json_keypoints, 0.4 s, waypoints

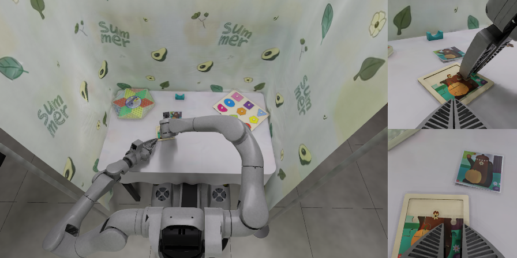R 580 126 25, 49 10 -87, 19 -98 0, 22. L 518 203 19, 78 -46 -42, -51 -86 0, 0. Camera -153 -44 1177, 55 2 -84, 2 -100 -1
{"right": {"points": [521.0, 114.4, 129.0, 575.7, 146.4, 25.0, 583.8, 105.5, 25.0]}, "left": {"points": [424.1, 257.9, 69.2, 513.2, 194.1, 19.2, 523.3, 211.4, 19.2]}}

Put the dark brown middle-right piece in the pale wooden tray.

{"right": {"points": [521.9, 114.0, 128.1, 575.6, 153.1, 24.2, 586.5, 97.5, 24.4]}, "left": {"points": [424.3, 258.0, 69.2, 513.3, 194.2, 19.2, 523.4, 211.4, 19.2]}}
